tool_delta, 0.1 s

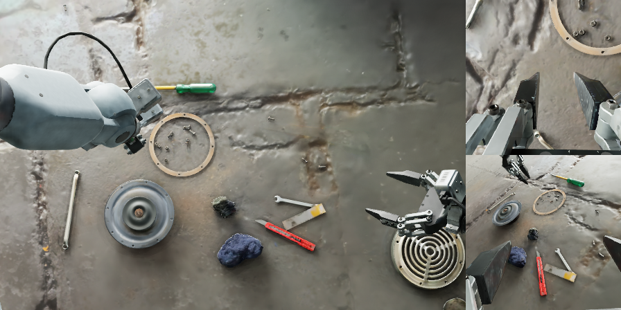R 251 1094 201, -81 46 35, 53 33 78, 86. L -202 1247 341, -1 99 15, 63 12 -77, 32. Camera 1332, 0 97 24, 100 0 0

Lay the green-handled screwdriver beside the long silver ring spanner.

R500500500500500500501 L533492506502501515501
